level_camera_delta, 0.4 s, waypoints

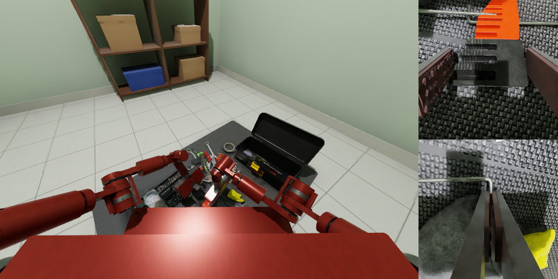R 66 770 321, 13 98 15, 62 -19 76, 1. L -44 773 298, 44 82 -36, -62 0 -78, 59. Base. Camera 794, 0 71 71, 100 0 0

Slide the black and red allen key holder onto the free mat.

R501501500502501498499 L500500500500500500460 B500500500
